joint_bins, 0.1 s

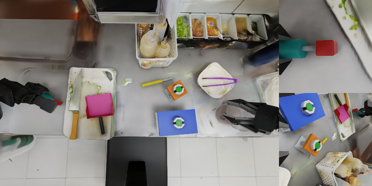R joints -66 -112 91 -126 -53 3 43, 303 -327 223, 31 69 -65, 91 -41 0, 42. L joints -102 72 -142 -100 -15 7 -48, 380 463 30, 9 17 -98, -87 49 0, 30. Camera 293 -6 707, 14 -1 -99, 0 -100 1

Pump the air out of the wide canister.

128 129 125 127 129 129 132 118 127 129 128 128 128 127 127 44
